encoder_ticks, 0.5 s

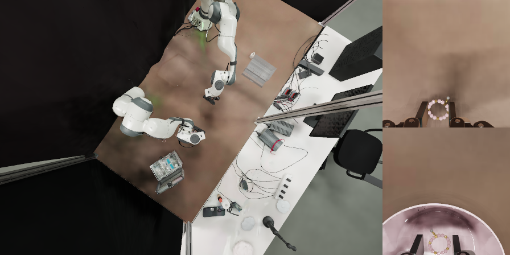R joints -12 27 16 -126 -15 151 -80, 547 -479 18, -1 0 -100, 100 9 0, 34. L joints -36 60 -23 -68 25 124 30, 476 -56 12, 0 0 -100, -100 4 0, 26. Camera 500 -452 1294, -2 3 -100, 82 57 0
1907,2356,2233,611,1875,3769,1133,34,1635,2730,1783,1269,2335,3456,2387,26

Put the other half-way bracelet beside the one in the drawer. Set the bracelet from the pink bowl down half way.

1910,2358,2230,614,1870,3768,1137,0,1640,2695,1777,1250,2327,3440,2387,0
